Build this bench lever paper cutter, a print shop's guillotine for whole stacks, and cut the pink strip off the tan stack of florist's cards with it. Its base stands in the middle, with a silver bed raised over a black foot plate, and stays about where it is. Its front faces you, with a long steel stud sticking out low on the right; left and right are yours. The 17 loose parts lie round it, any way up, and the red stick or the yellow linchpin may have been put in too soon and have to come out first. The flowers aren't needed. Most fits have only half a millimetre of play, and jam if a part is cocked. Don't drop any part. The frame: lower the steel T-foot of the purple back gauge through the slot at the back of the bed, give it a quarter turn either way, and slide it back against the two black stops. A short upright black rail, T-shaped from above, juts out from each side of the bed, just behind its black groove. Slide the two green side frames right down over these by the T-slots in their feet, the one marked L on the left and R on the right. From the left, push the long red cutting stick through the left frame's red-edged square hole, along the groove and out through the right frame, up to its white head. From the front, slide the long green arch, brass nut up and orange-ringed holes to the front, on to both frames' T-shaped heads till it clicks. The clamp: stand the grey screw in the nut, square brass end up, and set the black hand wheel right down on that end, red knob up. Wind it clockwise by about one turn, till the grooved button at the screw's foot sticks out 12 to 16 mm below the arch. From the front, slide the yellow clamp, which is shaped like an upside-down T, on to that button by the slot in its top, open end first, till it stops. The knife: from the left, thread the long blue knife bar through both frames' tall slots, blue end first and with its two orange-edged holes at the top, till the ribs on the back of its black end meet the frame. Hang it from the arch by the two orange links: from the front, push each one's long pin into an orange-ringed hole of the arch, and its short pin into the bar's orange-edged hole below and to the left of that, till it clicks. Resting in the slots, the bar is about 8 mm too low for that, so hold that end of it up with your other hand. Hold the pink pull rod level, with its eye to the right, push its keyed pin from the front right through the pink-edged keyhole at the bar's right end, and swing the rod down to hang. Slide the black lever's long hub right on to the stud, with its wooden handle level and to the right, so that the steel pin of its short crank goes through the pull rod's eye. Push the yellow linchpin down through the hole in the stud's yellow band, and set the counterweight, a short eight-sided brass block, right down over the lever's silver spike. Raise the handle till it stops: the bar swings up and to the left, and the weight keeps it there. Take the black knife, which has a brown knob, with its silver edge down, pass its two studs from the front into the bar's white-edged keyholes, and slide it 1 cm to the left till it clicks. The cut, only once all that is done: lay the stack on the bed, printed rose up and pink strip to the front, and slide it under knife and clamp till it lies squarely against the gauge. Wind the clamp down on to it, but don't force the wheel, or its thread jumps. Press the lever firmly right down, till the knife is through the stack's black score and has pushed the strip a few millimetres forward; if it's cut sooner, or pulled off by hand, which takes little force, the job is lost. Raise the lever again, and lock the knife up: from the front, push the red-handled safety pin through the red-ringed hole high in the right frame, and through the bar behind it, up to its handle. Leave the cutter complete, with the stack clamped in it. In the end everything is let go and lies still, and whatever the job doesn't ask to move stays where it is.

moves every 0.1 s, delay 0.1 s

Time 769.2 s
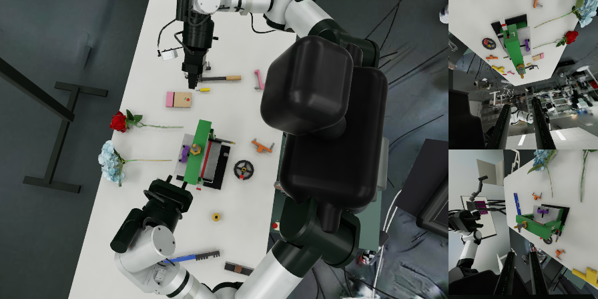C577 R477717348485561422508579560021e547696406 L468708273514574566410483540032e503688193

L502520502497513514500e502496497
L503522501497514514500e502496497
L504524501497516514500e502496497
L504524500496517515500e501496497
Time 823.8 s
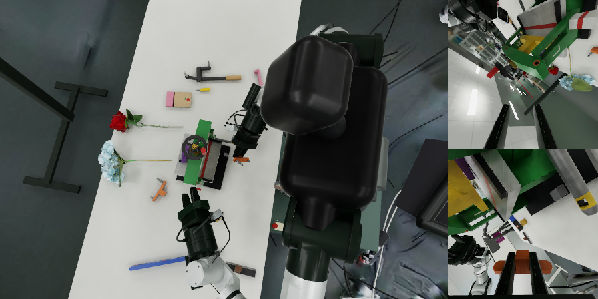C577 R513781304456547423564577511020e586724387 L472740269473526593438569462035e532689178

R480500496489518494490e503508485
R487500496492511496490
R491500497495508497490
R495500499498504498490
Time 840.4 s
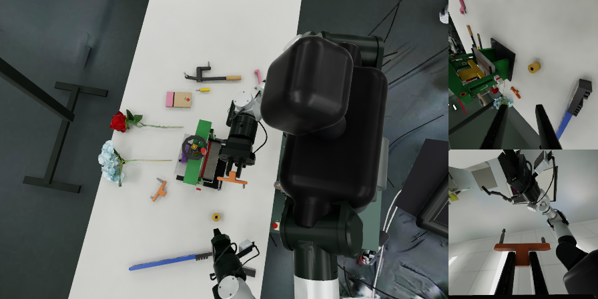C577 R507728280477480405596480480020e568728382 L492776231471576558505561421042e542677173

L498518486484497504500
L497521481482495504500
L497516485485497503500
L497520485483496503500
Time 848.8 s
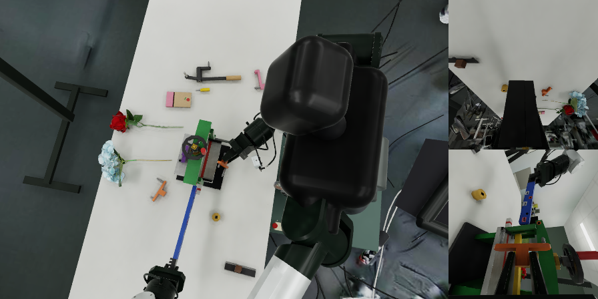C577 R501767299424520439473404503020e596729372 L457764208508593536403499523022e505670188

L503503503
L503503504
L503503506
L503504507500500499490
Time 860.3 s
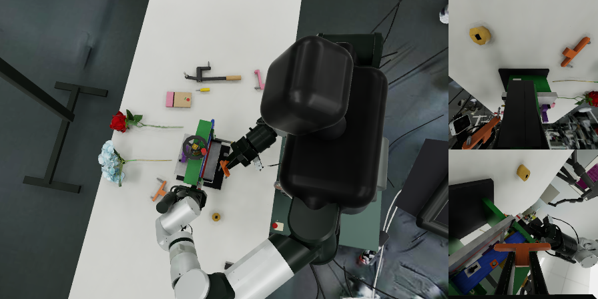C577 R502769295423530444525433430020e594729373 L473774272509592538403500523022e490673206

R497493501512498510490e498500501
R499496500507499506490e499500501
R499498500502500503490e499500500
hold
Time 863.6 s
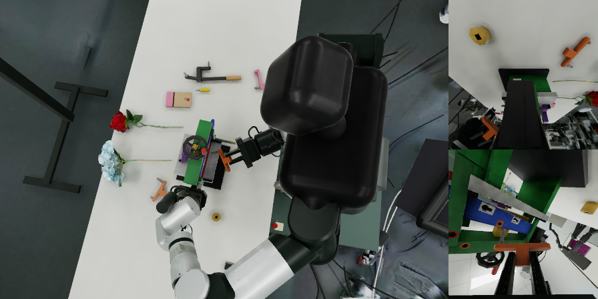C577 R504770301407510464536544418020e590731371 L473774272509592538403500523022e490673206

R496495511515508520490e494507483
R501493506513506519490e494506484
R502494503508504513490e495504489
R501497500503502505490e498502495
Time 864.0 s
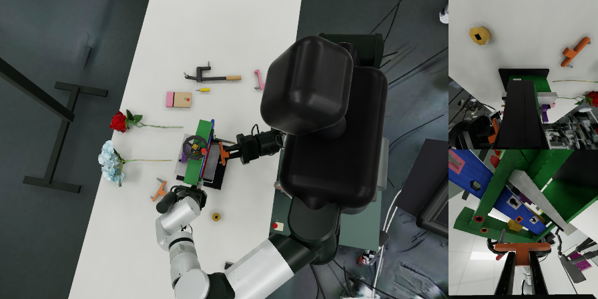C577 R503768305404491474514566426020e588733366 L473774272509592538403500523022e490673206

hold
hold
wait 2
R498500502501501502490e498501497
R495501509505505508490e493503490
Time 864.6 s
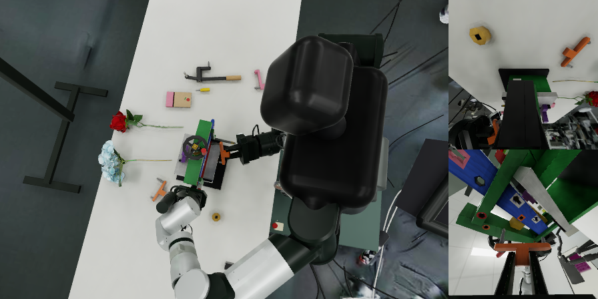C577 R503768305404489475511567427020e587734364 L473774272509592538403500523022e490673206

R493500515508508514490e487506483
R494498514509508516490e485506479
R497497509508506514490e486505480
R499497504505503510490e490503486
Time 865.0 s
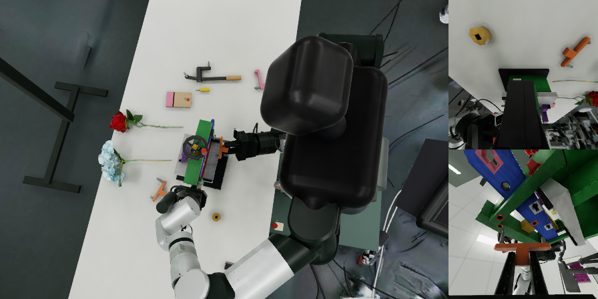C577 R502767310405473482491575435020e583736358 L473774272509592538403500523022e490673206

R499499501501501504490e495501493
R498500501
hold
hold
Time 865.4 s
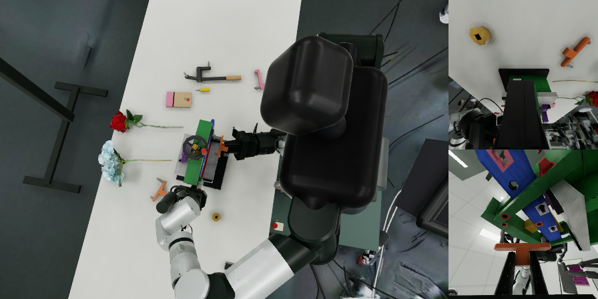C577 R501767311407468483485576437020e581736355 L473774272509592538403500523022e490673206

hold
R500500501498500500490
R502499501496500500490
R502499500497501499490
R500500500
R499501500
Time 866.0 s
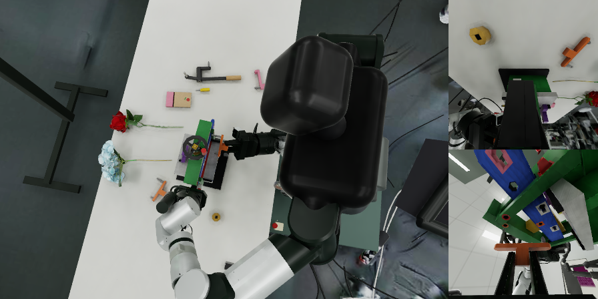C577 R501766311407468485485574434020e581736355 L473774272509592538403500523022e490673206

R498501500
R497501500
R497501501
R497500501
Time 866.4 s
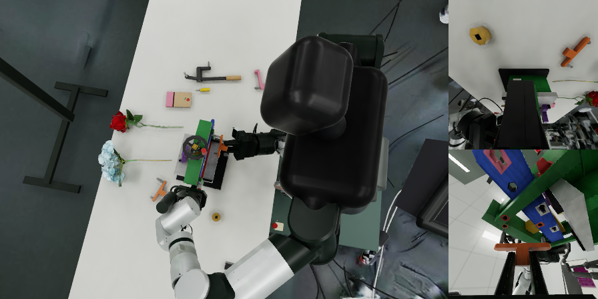C577 R501766311406468485485574434020e581736355 L473774272509592538403500523022e490673206

R497500501
R497500501
R497501501
R497501501
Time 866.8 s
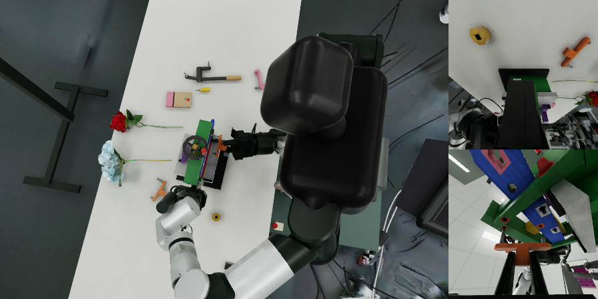C577 R500766311406468485485574434020e580736355 L473774272509592538403500523022e490673206

R497501501
R497501501
R497501501
R496500501
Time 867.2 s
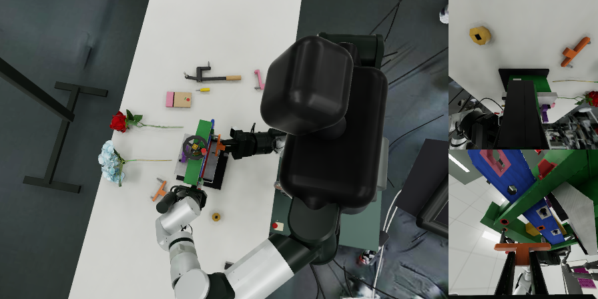C577 R499766312406468485485574434020e580737355 L473774272509592538403500523022e490673206

R496500501
R497500501
R497500501
R497500501
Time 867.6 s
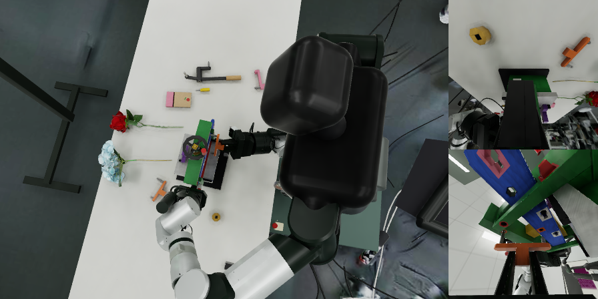C577 R498766312406468485485574434020e579737355 L473774272509592538403500523022e490673206

R497500501
R497500501
R496500501
R496500501
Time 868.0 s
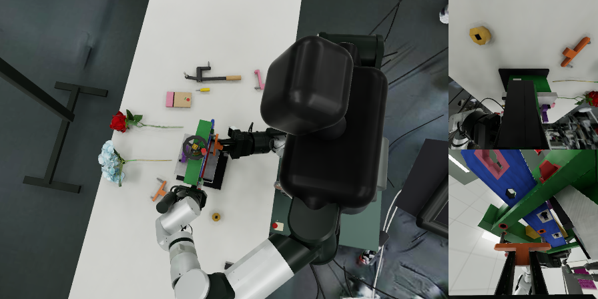C577 R497766312406468485485574434020e579737355 L473774272509592538403500523022e490673206

R497500501
R497500500
R497500501
R496500501
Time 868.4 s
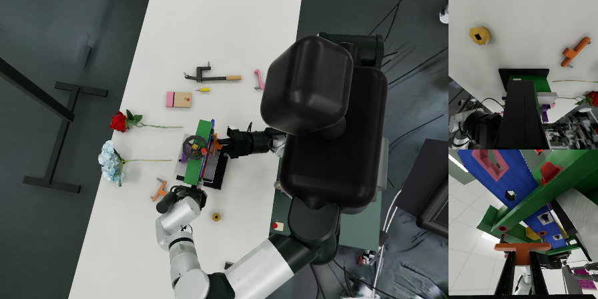C577 R496767313406468485485574434020e578737355 L473774272509592538403500523022e490673206

R497500501
R497500501
R497500501
R496500501
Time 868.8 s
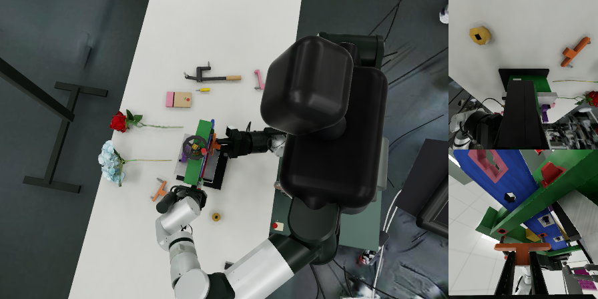C577 R495767313406468485485574434020e577737355 L473774272509592538403500523022e490673206

R496500501
R496500501
R497500500
R497500500
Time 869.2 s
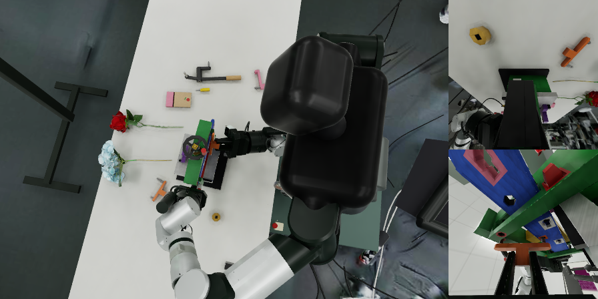C577 R493767313406468485485574434020e576737355 L473774272509592538403500523022e490673206

R496500501
R496500501
R496500501
R495500501
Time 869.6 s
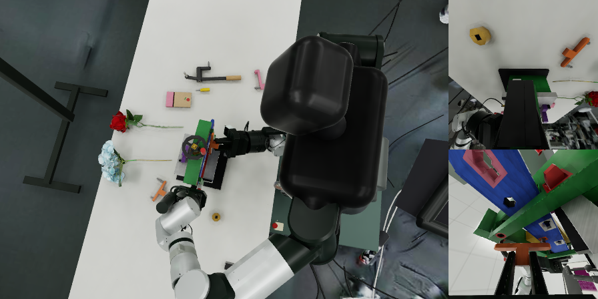C577 R493767313406468485485574434020e576737355 L473774272509592538403500523022e490673206

R495500501
R496500501
R496500501
R496500501
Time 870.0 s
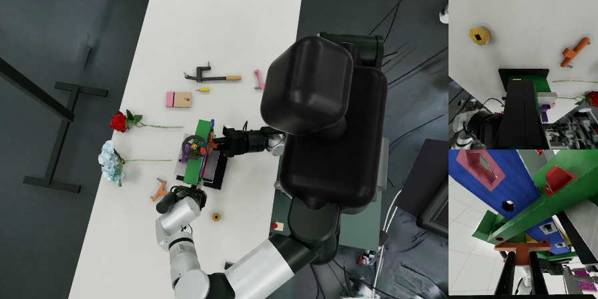C577 R491767314406468485485574434020e575737355 L473774272509592538403500523022e490673206

R496500501
R496500501
R496500500
R497500500
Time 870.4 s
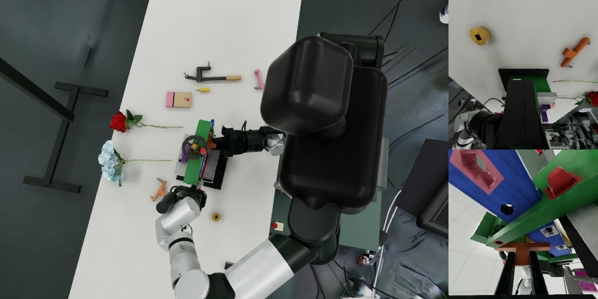C577 R490767314406468485485574434020e574737355 L473774272509592538403500523022e490673206

R498500500
R500500500
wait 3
R500500500500500500514
R500500500500500500512
R500500500500500500510
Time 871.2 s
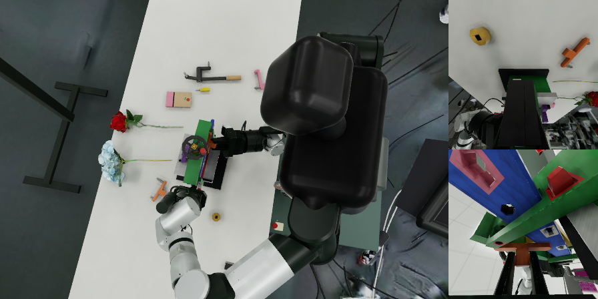C577 R490767314406468485485574434025e574737355 L473774272509592538403500523022e490673206

hold
hold
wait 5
L500503501502500499490
L500507502505500498490
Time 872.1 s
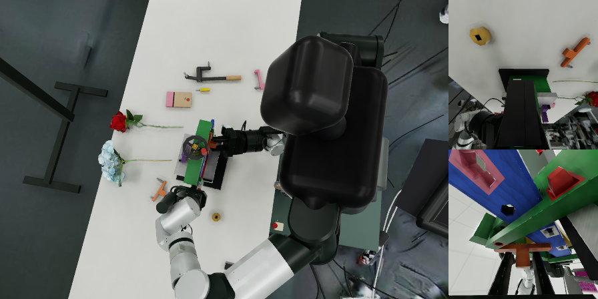C577 R490767314406468485485574434030e574737355 L473774272509592538403500523022e490674206

L500507501504500499490
L500507501504500499490
L500508501505500499490
L500506501503499499490
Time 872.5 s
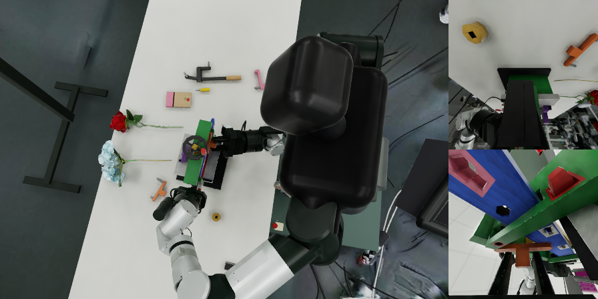C577 R490767314406468485485574434030e574737355 L473777272511589544403500524022e491677205

L500506502503499499490
L500509502505500498490
L500507501504500499490
L500507501504500499490
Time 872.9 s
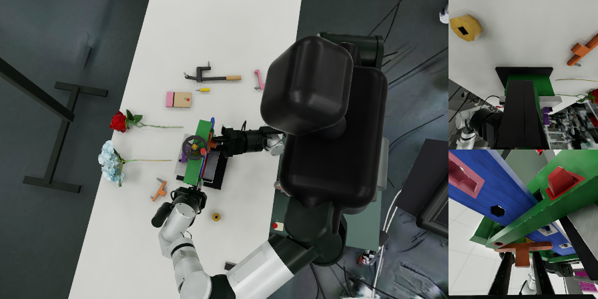C577 R490767314406468485485574434030e574737355 L473780273512586549403500524022e492682204

L500508501505500499490
L501507501504500499490
L501503501
L501502502
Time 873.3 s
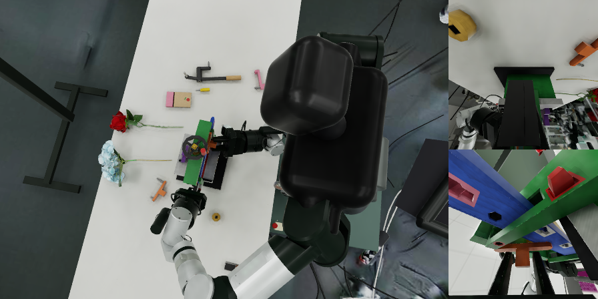C577 R490767314406468485485574434030e574737355 L473782273513583554403500524022e494686203

L501502502
L501501501
L500500500
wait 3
L500500500500500500514
L500500500500500500512
L500500500500500500510
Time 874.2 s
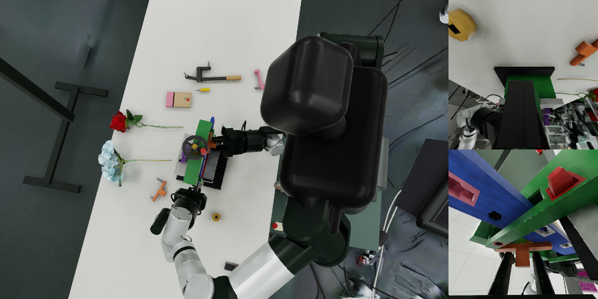C577 R490767314406468485485574434030e574737355 L473782273514583554403501524027e494686203

L496500498
L496500498
L497500499
L497500499
L497500499
L497500499
L497500499
L497500499
L497500499
L498500499
hold
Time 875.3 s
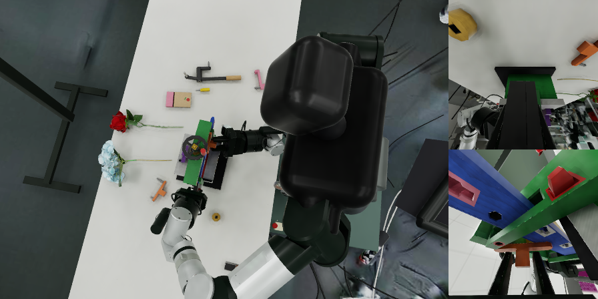C577 R490767314406468485485574434030e574737355 L473782273514583554403501524032e494686203

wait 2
R507503501 L497492496
R514505502 L496485491
R524509504505500500500 L492475483499502502500
R530511506510500501500 L491469478499504504500
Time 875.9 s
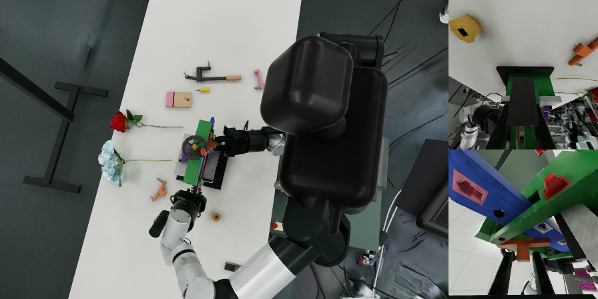C577 R494767314407467485485574435030e576737355 L473778270514583553403501525032e495683201

R523511508519499503500 L485479477497512509508
R512507507526499505500 L482491478495520513508
R506505508529499506500 L478497479494523516505
R506504508529499506500 L477498478493524517500
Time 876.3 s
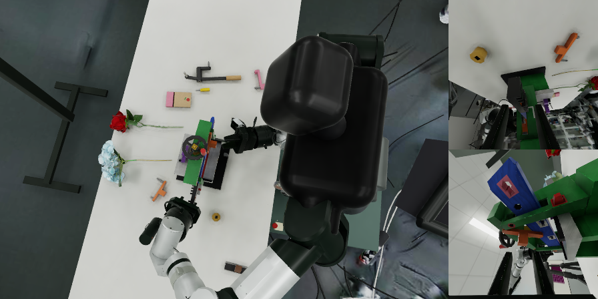C577 R501770316409468474481589459030e579736360 L467772261513588546412489545039e496677198

R506505508528499505500 L478499479492525517500
R506505508528499505500 L478500480493525517500
R507504508528499506500 L480503484493525517500
R507504509528499506500 L481506487493524517500
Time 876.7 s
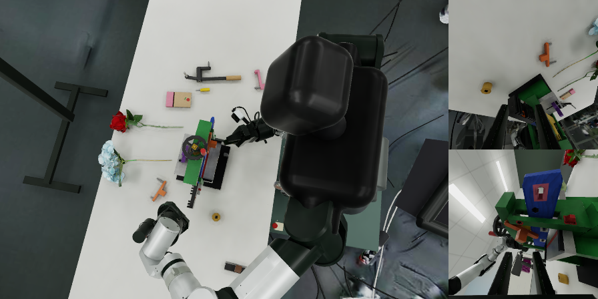C577 R503772318412474461473596498030e582734368 L458772253504594533439476576040e495676199

R507505508528499506500 L483511497493525517500
R507505508529499505500 L485515503493525516500
R506504508528500505500e518490516 L486519511493525516500
R506503509526500505500e518490513 L486522514493525517500
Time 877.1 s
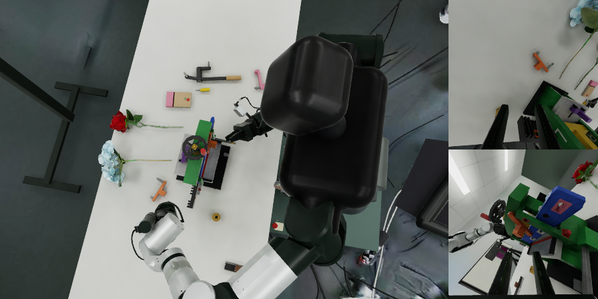C577 R505774320414486451465586537030e586730376 L451778252491597524477474594040e493678202

R506504508521500504500 L488526521493526516500
R506503506518499503500 L488528523493526516500
R504502504513499502500 L489529525493525516500
R503501504508500502500 L490530524493524516500
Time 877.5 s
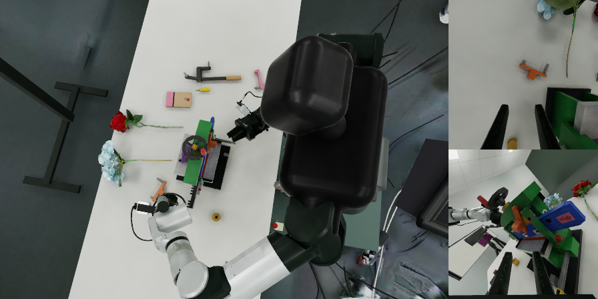C577 R507775322415496447460570559030e591727380 L445788260475595521519484597040e490685210

R502502503504500501500 L493527521494521513500
R501501502 L494522518495517511500
L495515511496511508500
L498510508498507504500
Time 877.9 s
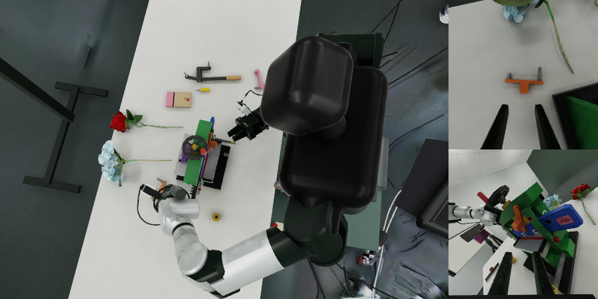C577 R508775323415497447459566563030e592726381 L442798268464591522548498588040e489694218

L497504504499503502500
hold
hold
hold
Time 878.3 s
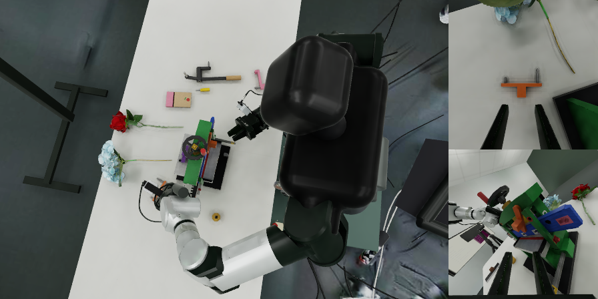C577 R508775323415498447459566563030e592726381 L441800270462590522551500586040e490697221

hold
L497510501
L495519502
L493525504
L491526505
L492519504
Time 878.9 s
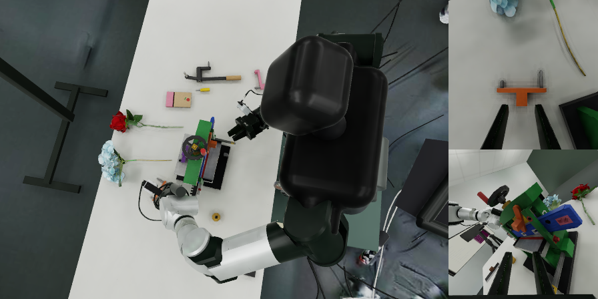C577 R508775323415498447459566563030e593726381 L439808271463590522551500586040e490701227

L493512503
L495504501
L498500501e503504499
L498499501500500501460e502503497
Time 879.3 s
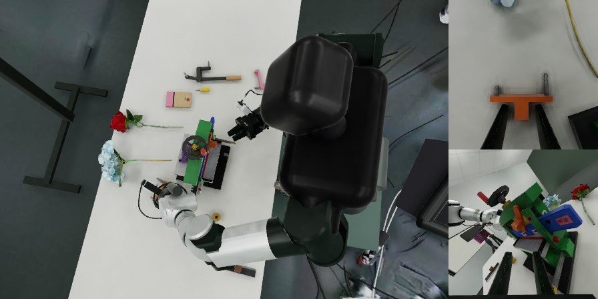C577 R508775323415498447459566563030e593726381 L437812272463590522552500586040e491705234

L499500500501499500460
L499499499500500500474
L499499500500500500482
L499499500500500500481
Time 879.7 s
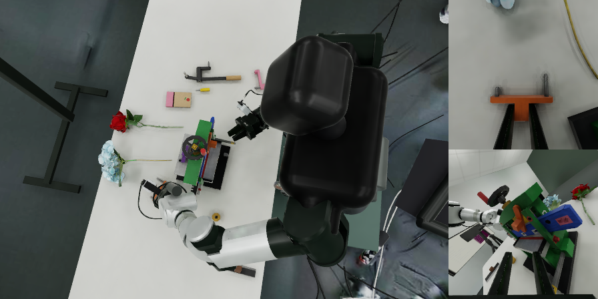C577 R508775323415498447459566563030e593726381 L437812272462590522551500586020e492706233

L499499500500500500481
L500492500
L500484500
L499473499
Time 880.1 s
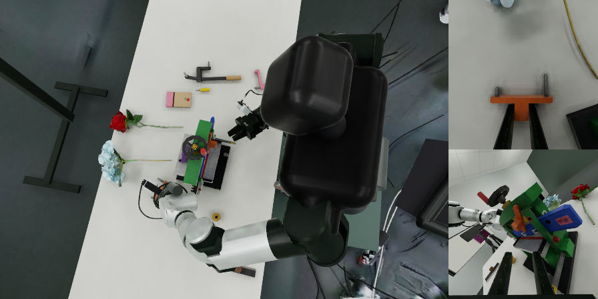C577 R508775323415498447459566563030e593726381 L438811272463590522551500586020e491704231

L500467499
L500472500
L500479501
L499489501
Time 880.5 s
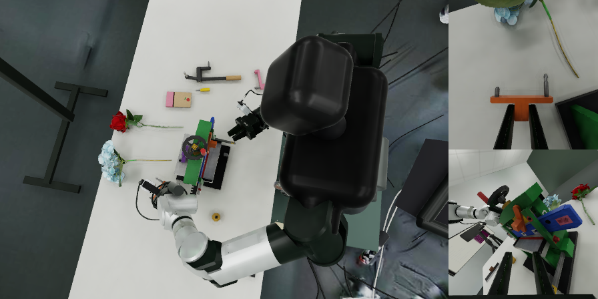C577 R508775323415498447459566563030e593726381 L439801271463590522551500586020e489697224

L498495501
L498498501
L498498501
L498498501
L498498501
L498498500
L498498500
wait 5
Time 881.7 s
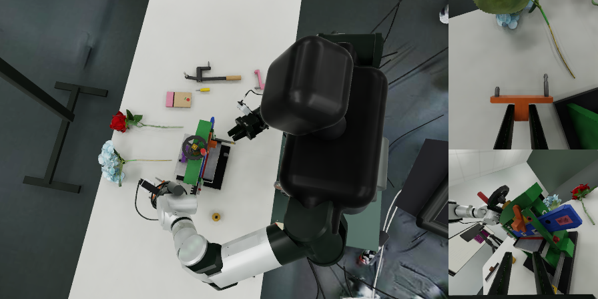C577 R508775323415498447459566563030e593726381 L438799271462590522551500586020e489696222

hold
R498501503497502498523
R497501506493503496523
R494500512486505493513
R492500516481507490500
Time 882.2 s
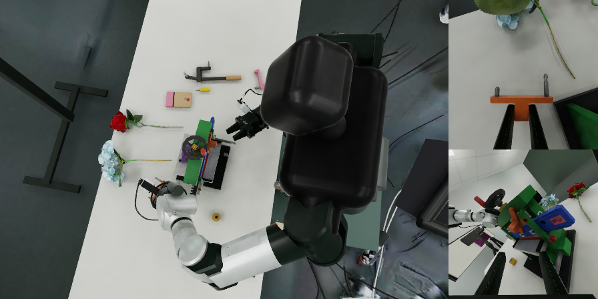C577 R507776326413498450464572559052e593726381 L438799271462590522551500586020e489696222

R490500519478508489500
R489499521476508488500
R489500521477508488500
R489500520478508489500
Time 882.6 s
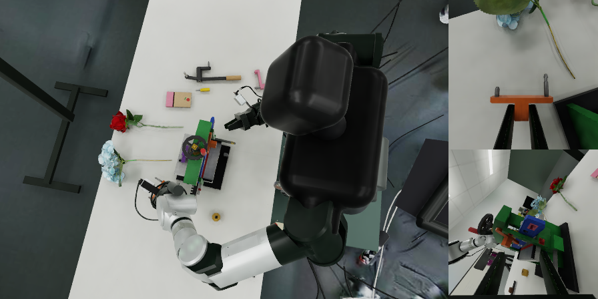C577 R503776334408499461484593534053e593726382 L438799271462590522551500586020e489696222

R491500517482507491500
R493500514485506492500
R495500510489504494500
R497500506493502496500
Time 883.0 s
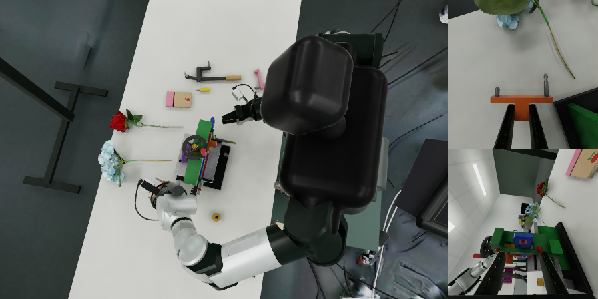C577 R500776340404502470499599511053e593725383 L438799271462590522551500586020e489696222

R499500503497501498500
hold
hold
hold
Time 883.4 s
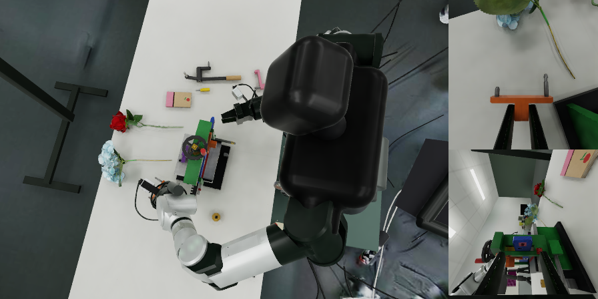C577 R499776341404504472502600506053e593725383 L438799271462590522551500586020e489696222

hold
R492500497
R484501494
R478499492
R476499492
R481499494
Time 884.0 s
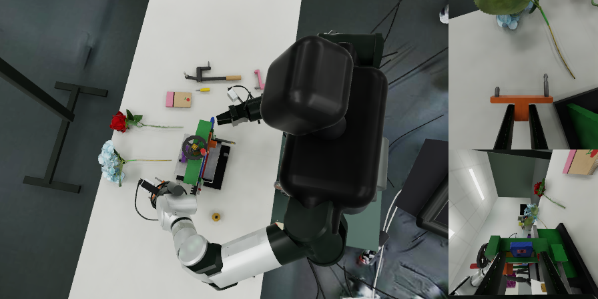C577 R493777339404504472502600507053e590726382 L438799271462590522551500586020e489696222

R486499495
R493500497
R496499499
R498500500500500500460
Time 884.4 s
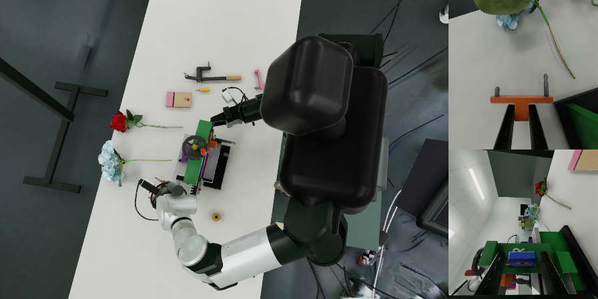C577 R489776338404504472502600506053e587728380 L438799271462590522551500586020e489696222

R499500499500500500460
R499500499500500500460
R499500499500500501460
R499500500500500501460
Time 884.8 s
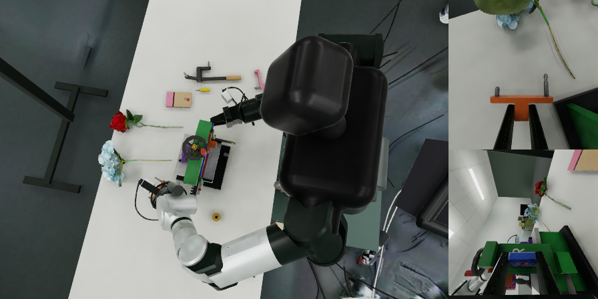C577 R489776338404504472502600507040e587728380 L438799271462590522551500586020e489696222

hold
hold
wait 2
R499502498496500501490
R499505498493500501490
